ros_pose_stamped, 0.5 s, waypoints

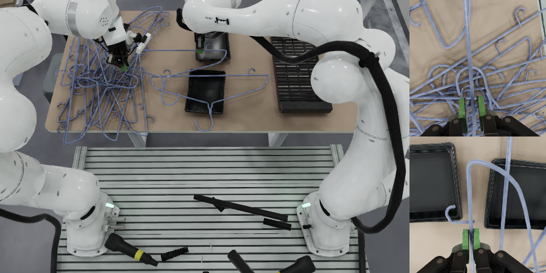R 540 29 115, 0 0 -100, -100 -2 0, 4. L 461 295 120, -8 -2 -100, -95 29 7, 14. Camera -192 7 945, 42 0 -91, 0 -100 0
right_pose: {position: {x: 0.5404, y: 0.0289, z: 0.1154}, orientation: {x: 0.713, y: -0.702, z: -0.002, w: 0.001}}
right_gripper: {position: 0.0040}
left_pose: {position: {x: 0.4613, y: 0.2948, z: 0.1202}, orientation: {x: 0.594, y: -0.803, z: -0.017, w: 0.038}}
left_gripper: {position: 0.0142}

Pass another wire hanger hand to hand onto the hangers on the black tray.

right_pose: {position: {x: 0.5366, y: 0.0192, z: 0.1150}, orientation: {x: 0.713, y: -0.701, z: -0.002, w: 0.002}}
right_gripper: {position: 0.0000}
left_pose: {position: {x: 0.4655, y: 0.2955, z: 0.1526}, orientation: {x: 0.704, y: -0.709, z: -0.008, w: 0.036}}
left_gripper: {position: 0.0200}
